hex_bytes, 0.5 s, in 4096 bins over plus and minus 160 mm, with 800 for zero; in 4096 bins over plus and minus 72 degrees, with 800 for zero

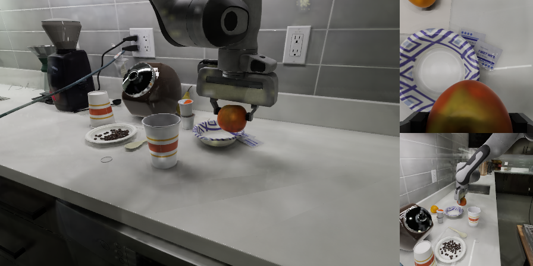R 84 188 548, -1 100 2, 87 2 -48, 72. Camera 296, 0 41 91, 100 0 0

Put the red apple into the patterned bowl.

93466C8908087F267F1E9
